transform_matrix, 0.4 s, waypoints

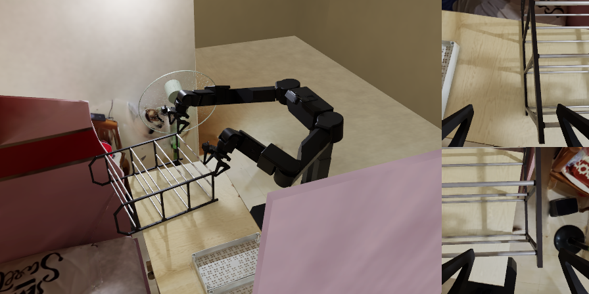R 762 -218 249, 38 6 -92, 14 -99 0, 99. L 707 182 250, 58 8 -81, 14 -99 0, 99. Base. Camera 1164 1518 1331, -29 -77 -56, -94 35 0
right matrix: 0.914 0.144 0.380 0.762 0.132 -0.990 0.059 -0.218 0.384 -0.003 -0.923 0.249; gripper: 0.099
left matrix: 0.805 0.143 0.576 0.707 0.115 -0.990 0.085 0.182 0.583 -0.002 -0.813 0.250; gripper: 0.099
base: 0.000 0.000 0.000

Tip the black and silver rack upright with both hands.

right matrix: 0.913 0.153 0.378 0.762 0.138 -0.988 0.065 -0.218 0.383 -0.008 -0.924 0.249
left matrix: 0.804 0.142 0.577 0.707 0.116 -0.990 0.083 0.182 0.583 0.000 -0.813 0.251
base: 0.019 -0.004 0.003
